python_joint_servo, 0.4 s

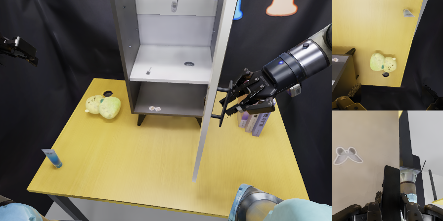R joints 63 -119 111 -45 -51 -145, 257 -152 518, -15 77 -62, -97 -24 -5, 30. L joints 72 -127 112 -103 -83 -14, 370 416 568, 47 -1 -88, 2 100 0, 88. Camera -119 -4 896, 69 2 -73, 2 -100 -1
right.servo_j([1.107, -2.069, 1.932, -0.782, -0.895, -2.522])
right.gripper.move(0.030)
left.servo_j([1.255, -2.216, 1.956, -1.797, -1.445, -0.249])
left.gripper.move(0.088)

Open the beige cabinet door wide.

right.servo_j([1.091, -2.075, 1.935, -0.769, -0.896, -2.527])
right.gripper.move(0.000)
